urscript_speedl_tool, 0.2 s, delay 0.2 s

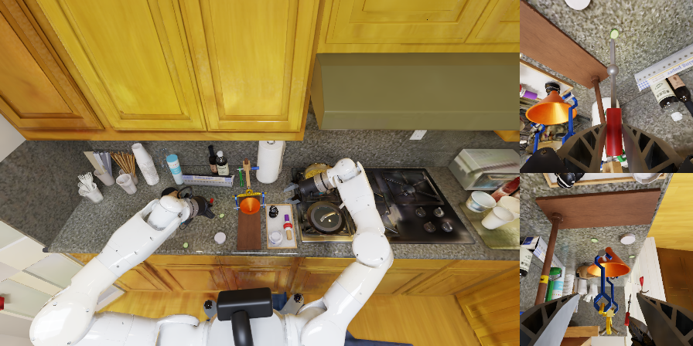R 106 824 611, -80 59 5, -7 -1 -100, 52. L -224 801 563, 23 71 66, -79 -25 55, 13. Camera 1111, -1 74 68, 100 1 0

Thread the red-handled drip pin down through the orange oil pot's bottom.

speedl(in_tool([0.000, 0.000, 0.000, 0.00, 0.00, 0.00]), a=5) # right
rq_move(85) # right
speedl(in_tool([-0.122, -0.185, 0.079, -0.12, -0.53, -0.55]), a=5) # left
rq_move(255) # left
